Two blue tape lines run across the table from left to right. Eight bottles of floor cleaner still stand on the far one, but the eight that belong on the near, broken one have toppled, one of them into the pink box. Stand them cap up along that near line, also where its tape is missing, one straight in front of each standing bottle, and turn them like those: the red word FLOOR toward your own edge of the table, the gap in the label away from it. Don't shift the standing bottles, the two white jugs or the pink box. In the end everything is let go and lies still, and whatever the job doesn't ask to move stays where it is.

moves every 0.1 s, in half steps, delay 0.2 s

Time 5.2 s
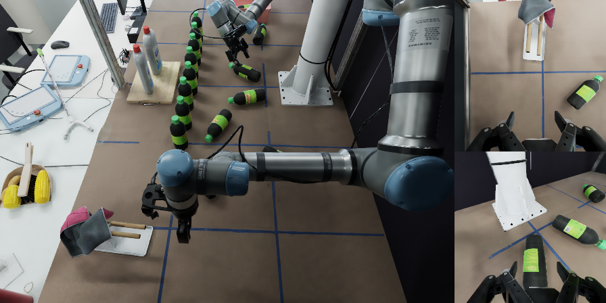C554 R522730560551579465443500418088 L471697324498600498503502600088

R506568501
R504538500
R502518501
R500508500
hold
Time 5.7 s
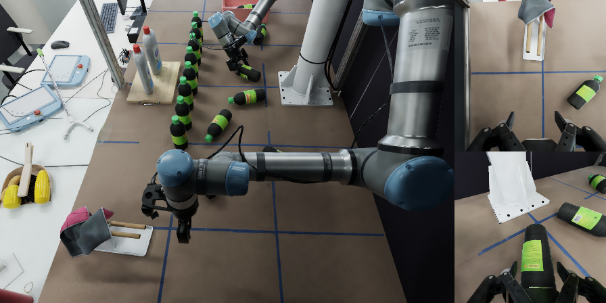C554 R523743560551579465443500418088 L471697324498600498503502600088

hold
hold
hold
hold
R500498500500500500460
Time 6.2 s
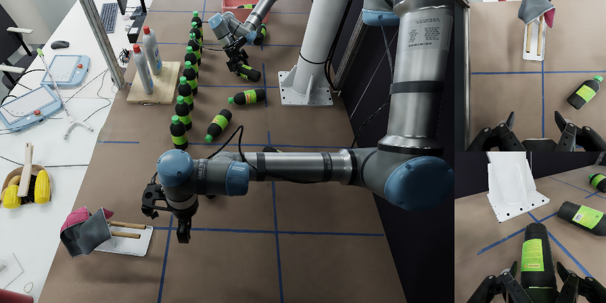C554 R522743560550579465443500418088 L471697324498600498503502600088

R500498500500500500460
R500498500500500500460
hold
R500500500500500500460
R500500500500500500460
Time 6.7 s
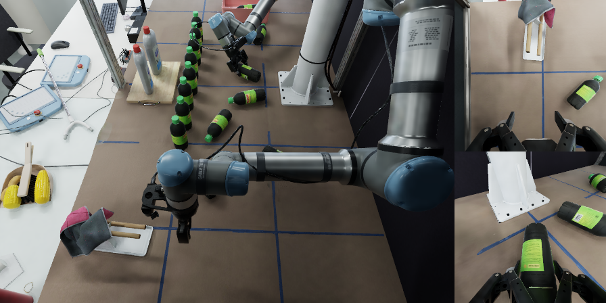C554 R522743560550579465443500418065 L471697324498600498503502600088

R500500500500500500460
R500498500501500498460
R502494496505504498490
R505488491512510495490
R507480486520516492490
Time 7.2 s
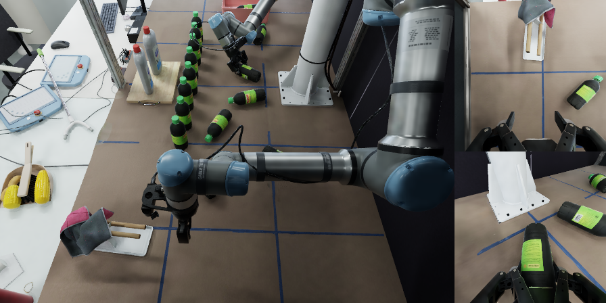C554 R522743560550579465443501418064 L471697324498600498503502600088

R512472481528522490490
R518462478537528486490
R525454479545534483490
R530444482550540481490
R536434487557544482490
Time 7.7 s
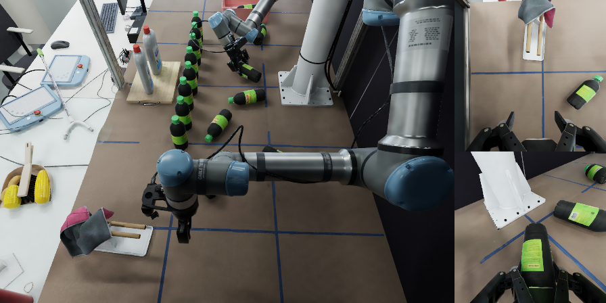C554 R524739558551581471435515426064 L471697324498600498503502600088

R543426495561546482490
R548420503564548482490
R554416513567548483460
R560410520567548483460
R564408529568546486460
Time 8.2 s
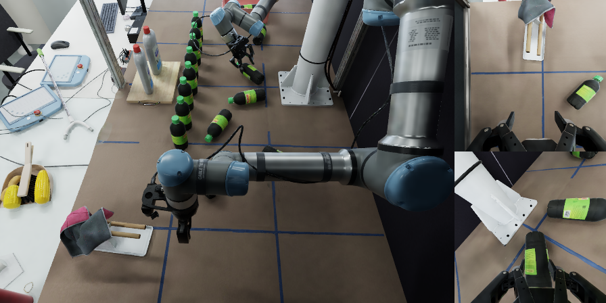C554 R530729557554583484423541452050 L471697324498600498503502600088

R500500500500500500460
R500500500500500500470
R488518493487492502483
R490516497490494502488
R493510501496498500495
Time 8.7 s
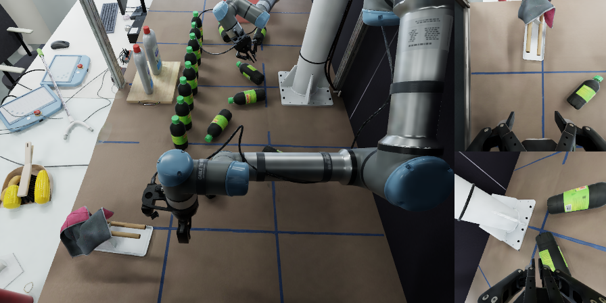C554 R534722558556583491420551468005 L471697324498600498503502600088

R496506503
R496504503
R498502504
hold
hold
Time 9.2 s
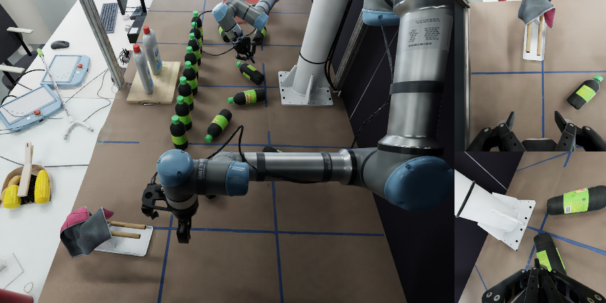C554 R533723558556582490420550466000 L471697324498600498503502600088

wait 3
R501500498500500500540
R501500498500500500540
R501500498499500502540
R501498498499500502540
R500498500499498502540
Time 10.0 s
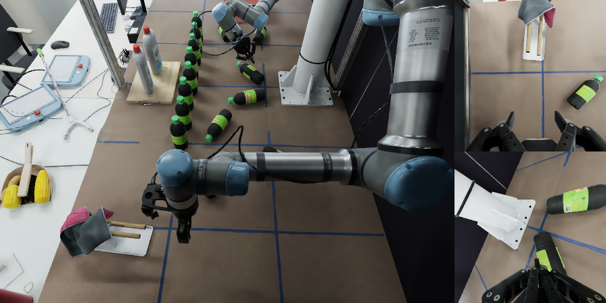C554 R533723559556582490420550466012 L471697324498600498503502600088

R500500500500498500540
R500500500500498500540
R500500500500500500540
R501500498500500500537
R501500498500500500524
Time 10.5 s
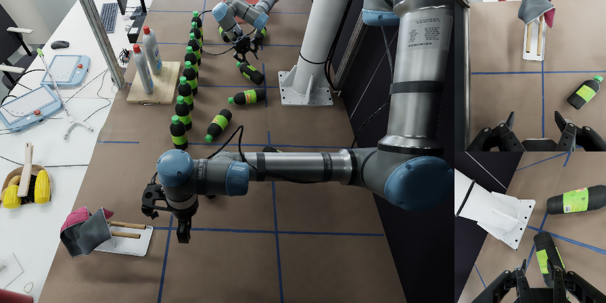C554 R533723559555583490420550466064 L471697324498600498503502600088

R501500498500500500510
R499500497500500500508
hold
hold
hold
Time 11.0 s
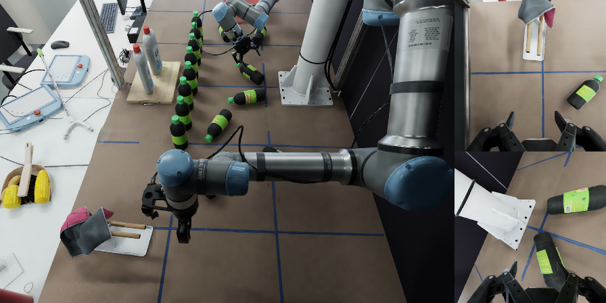C554 R533723558555583490420550466087 L471697324498600498503502600088

hold
R497502501497498501500
R494506499490494506500
R486510497478488511500
R480516496467480519500
R475518496458474523500
R473516495452470527500
R475512496451470529500
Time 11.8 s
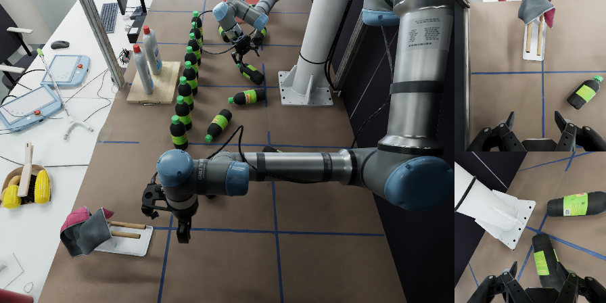C554 R532725557552584485420542457087 L471697324498600498503502600088

R479508498455472526500
R485504499464478522500
R488502501476486515500
R492500503486492509500
R495500502493496505500
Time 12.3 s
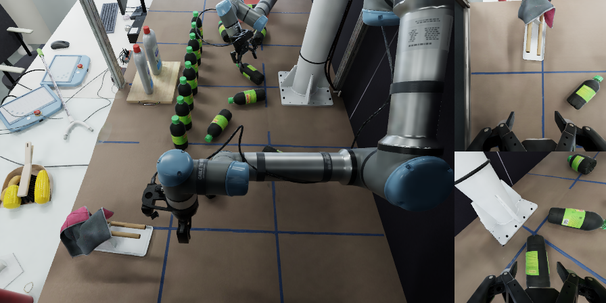C554 R529726556544586472424519438087 L471697324498600498503502600088

R496500503
R498502504
R498502504
hold
hold
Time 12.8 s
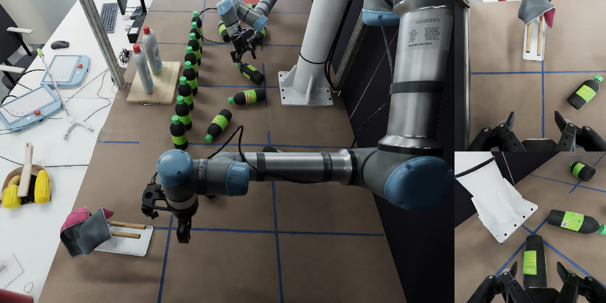C554 R528726556542586470424515436087 L471697324498600498503502600088

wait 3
R504520502
R509568505
R515614510
R520628513
R519602512
R514568507
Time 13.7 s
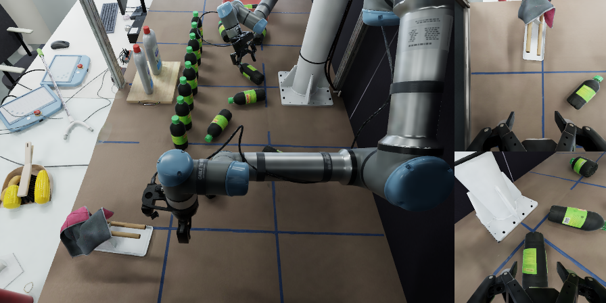C554 R528735557542586470424515437087 L471697324498600498503502600088

R511538506
R508520502
R504510500
R504506500
R503504499
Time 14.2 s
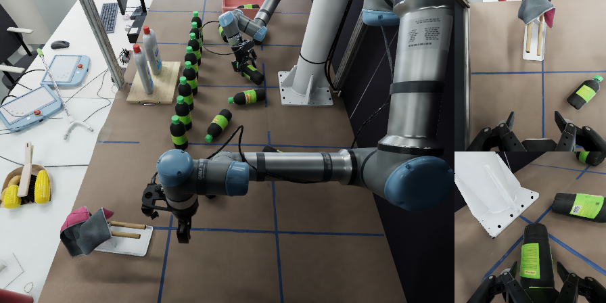C554 R530743559542586470424515437087 L471697324498600498503502600088

hold
hold
hold
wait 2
R500498500500502500460
R500498500500502500460
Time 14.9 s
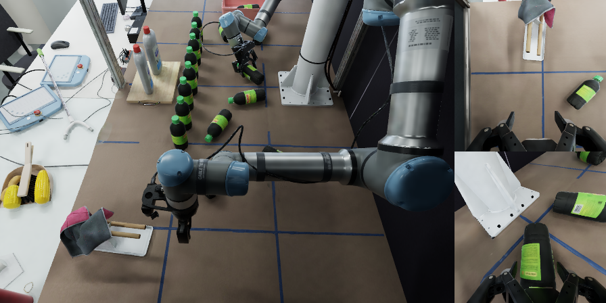C554 R530744559542586470424515437087 L471697324498600498503502600088

R500498500500500500460
hold
R500498500500500500460
R500498500500500500460
R500498500500500500460
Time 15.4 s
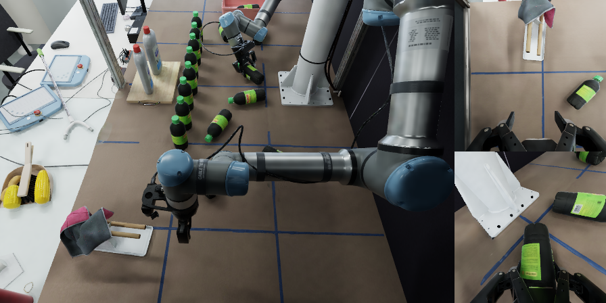C554 R530743559542586470424516437066 L471697324498600498503502600088

R500498500501500498460
R501496498505504498490
R502490496512508495490
R505482494519514490490
R509474491527520487490
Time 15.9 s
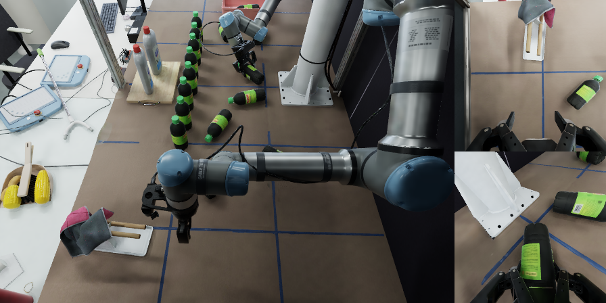C554 R531743559543586471424517438066 L471697324498600498503502600088

R514466491534526482490
R520456492541532478490
R525448495548536478490
R530438500553540476490
R534430504558542476490
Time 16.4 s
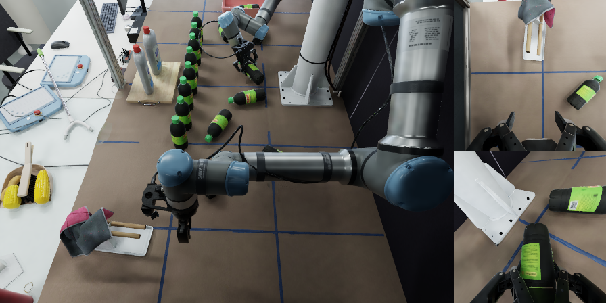C554 R533739558547586480419533452066 L471697324498600498503502600088

R539422507560544475490
R544414512562546476490
R549408514562546476490
R552404518561546478490
R552402521560544480490
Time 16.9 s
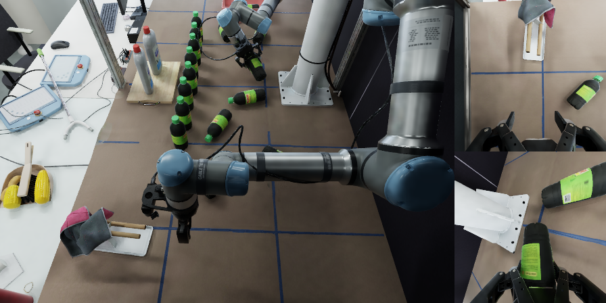C554 R538728560555583495417554485066 L471697324498600498503502600088

R551404522558540481490
R549408523554538483490
R545414521550534486490
R540424519542528488490
R533436515534522491490
